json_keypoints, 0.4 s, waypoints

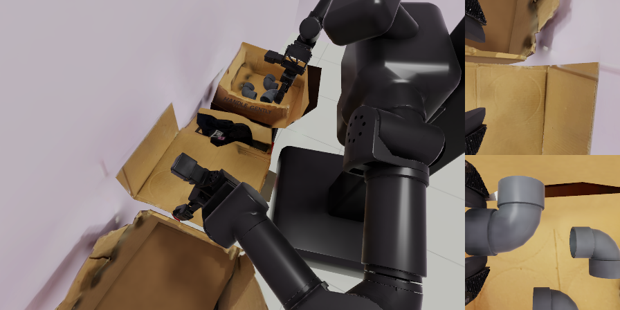R 190 -348 116, 14 5 -99, -28 -96 -8, 58. L 441 277 291, 64 -11 -76, -17 -99 0, 80. Camera 231 543 1031, 11 -51 -86, -98 -21 0
{"right": {"points": [172.8, -353.5, 234.2, 200.7, -310.8, 118.8, 178.9, -385.1, 112.2]}, "left": {"points": [365.2, 290.2, 382.5, 433.2, 228.0, 290.9, 449.7, 326.3, 290.7]}}

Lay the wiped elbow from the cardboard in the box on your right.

{"right": {"points": [167.0, -361.1, 154.5, 187.6, -338.8, 36.9, 177.0, -374.3, 34.2]}, "left": {"points": [365.2, 290.1, 382.5, 433.2, 228.1, 290.8, 449.7, 326.1, 290.7]}}
